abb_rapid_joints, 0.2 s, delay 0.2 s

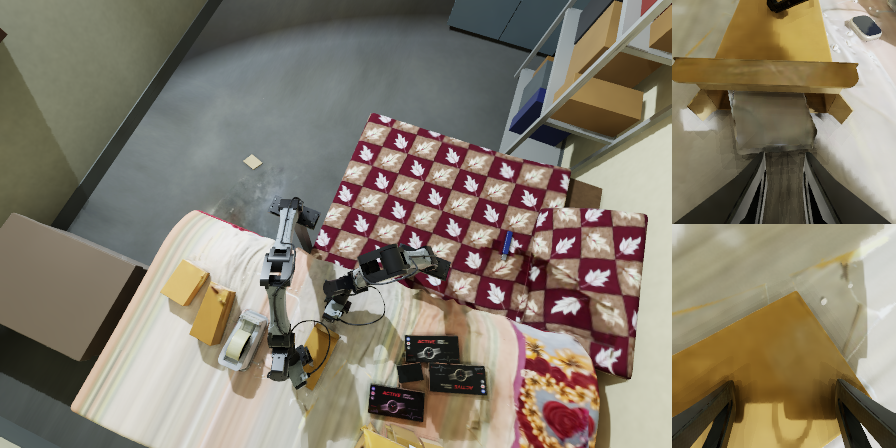R joints 21 153 115 -20 -21 -27, 546 -8 52, 33 51 -79, 81 -58 -4, 71. L joints -51 130 44 39 -35 -33, 335 18 37, 80 -8 -59, -8 -100 3, 29. Camera 326 39 1331, -27 -11 -96, -37 93 0
T_ROB_R: MoveAbsJ [20.9,152.6,115.0,-20.5,-21.4,-26.5], vmax, fine, tool0;
T_ROB_R: g_MoveTo 70.8;
T_ROB_L: MoveAbsJ [-51.2,130.0,44.2,39.3,-34.7,-33.0], vmax, fine, tool0;
T_ROB_L: g_MoveTo 29.0;

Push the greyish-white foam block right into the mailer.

T_ROB_R: MoveAbsJ [21.0,153.2,114.4,-21.2,-21.2,-25.9], vmax, fine, tool0;
T_ROB_R: g_MoveTo 71.1;
T_ROB_L: MoveAbsJ [-50.9,129.9,42.5,39.9,-34.9,-32.7], vmax, fine, tool0;
T_ROB_L: g_MoveTo 28.0;
